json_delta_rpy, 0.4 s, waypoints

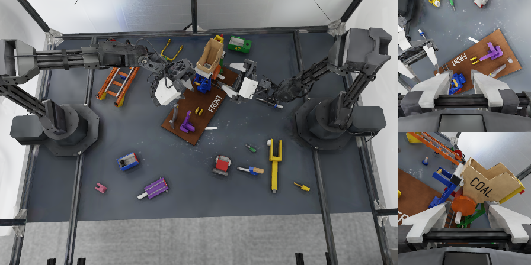R 165 -101 121, 51 84 -16, 73 -32 61, 61. L 64 31 195, -14 -53 -84, -42 80 -44, 34. Camera -319 -13 968, 30 1 -95, -2 -100 -1

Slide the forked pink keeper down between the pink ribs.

{"right": {"position": {"x": -37.4, "y": 0.9, "z": 55.4}, "rotation": {"roll": -5.6, "pitch": 21.6, "yaw": 3.5}, "grip": 1.00}, "left": {"position": {"x": -153.2, "y": 51.3, "z": -53.8}, "rotation": {"roll": 16.3, "pitch": -0.9, "yaw": -17.2}}}
